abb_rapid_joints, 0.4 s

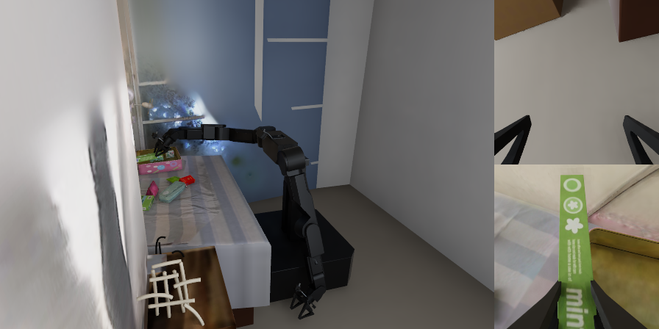R joints -83 48 73 -55 -79 15 48, 782 -388 134, 71 23 -67, 35 -94 5, 26. L joints -8 -19 7 1 -4 0 59, 156 455 -492, 79 20 -58, 0 -95 -32, 99. Torso joints 253. Base. Camera 717 1547 796, -25 -90 -37, -96 27 0
T_ROB_R: MoveAbsJ [-82.8,48.3,73.4,-55.1,-78.5,14.9,48.2], vmax, fine, tool0;
T_ROB_R: g_MoveTo 26.2;
T_ROB_L: MoveAbsJ [-8.4,-19.0,7.0,0.6,-4.3,-0.4,59.4], vmax, fine, tool0;
T_ROB_L: g_MoveTo 99.3;
Set_torso [252.7];
Set_base [0.0,0.0,0.0];

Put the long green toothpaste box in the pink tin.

T_ROB_R: MoveAbsJ [-82.8,51.4,72.8,-55.3,-78.7,12.8,49.1], vmax, fine, tool0;
T_ROB_R: g_MoveTo 0.0;
